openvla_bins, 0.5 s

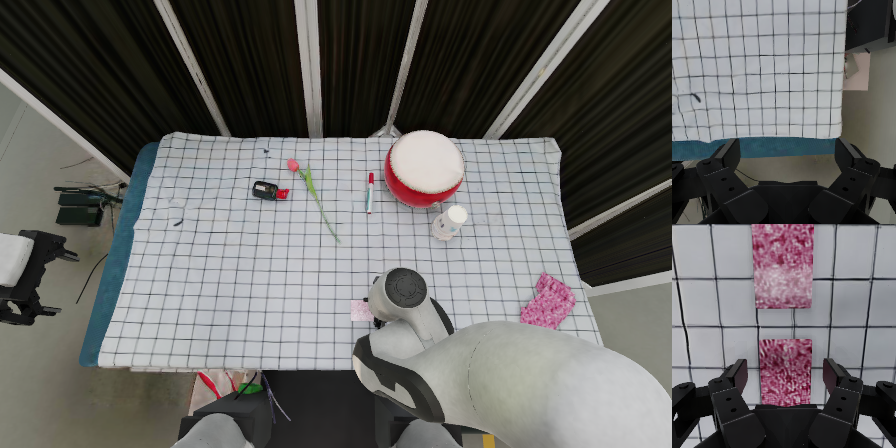R 109 225 807, -2 37 93, -1 93 -37, 66. L -491 108 546, 0 37 93, -4 93 -37, 85. Camera 877, 2 -37 -93

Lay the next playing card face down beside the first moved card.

187 129 122 135 134 135 199 128 128 128 128 128 128 255
